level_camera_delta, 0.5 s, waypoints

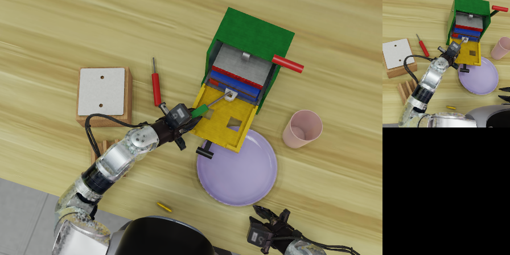R 143 907 45, -47 69 54, -22 50 -84, 25. L 10 874 267, 72 47 52, -58 -1 82, 17. Camera 978, 0 97 26, 100 0 0

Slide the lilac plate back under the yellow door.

R482527507498481489499 L464501439499519500483
